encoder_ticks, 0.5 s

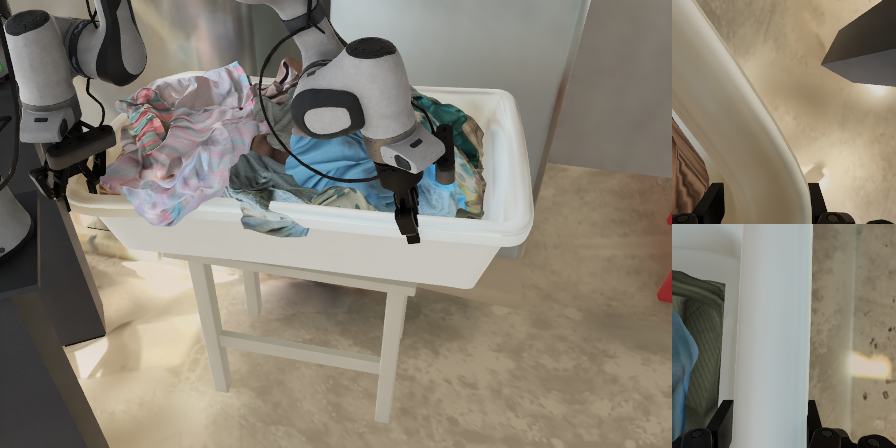R joints 9 55 -14 -104 32 170 -2, 670 -413 215, 25 -11 -96, -48 -88 -2, 46. L joints -45 42 -13 -137 77 174 -70, 117 -81 188, -4 -3 -100, -88 -46 5, 54. Camera 250 -1094 901, 28 70 -65, 93 -36 1
2146,2670,1888,870,2416,3985,2029,46,1538,2526,1898,485,2927,4023,1249,54

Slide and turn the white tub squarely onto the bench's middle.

2146,2670,1886,874,2414,3980,2031,9,1542,2520,1898,480,2925,4027,1255,13
